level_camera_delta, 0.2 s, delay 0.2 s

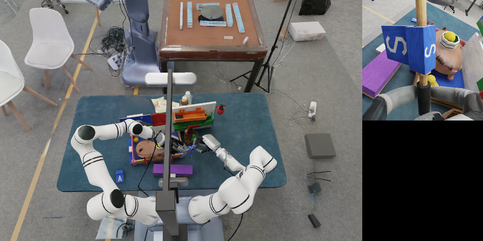R 78 1133 512, -87 48 -11, -31 -36 88, 15, tips 3 99 117, -12 115 149, -15 79 83, -30 81 74, -49 81 77. L 21 1012 434, 90 -5 -44, 27 85 46, 43, tips 6 88 128, 26 126 147, 27 71 84, 38 80 72, 51 86 60. Camera 1290, 0 85 52, 100 0 0

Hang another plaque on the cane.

R500500500500500500485t500500501i500499500r500500500l500500500 L503508505500499500504t500500500i500500500m500500500r500500500
